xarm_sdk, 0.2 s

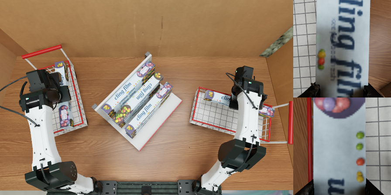R 391 -446 171, -2 -43 -90, -95 30 -12, 37. L 424 384 232, 41 12 -90, 23 -97 -2, 37. Camera 151 2 988, 32 0 -95, -1 -100 0
right.set_servo_cartesian([390.7, -445.9, 171.4, -172.4, -24.3, -110.9])
right.set_gripper_position(323)
left.set_servo_cartesian([424.1, 384.0, 232.4, -178.6, -25.2, 12.6])
left.set_gripper_position(322)

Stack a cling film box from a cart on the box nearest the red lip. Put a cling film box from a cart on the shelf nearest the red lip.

right.set_servo_cartesian([392.2, -445.7, 191.1, -169.7, -24.4, -112.0])
right.set_gripper_position(0)
left.set_servo_cartesian([398.6, 353.0, 269.8, -176.4, -27.7, 6.3])
left.set_gripper_position(0)
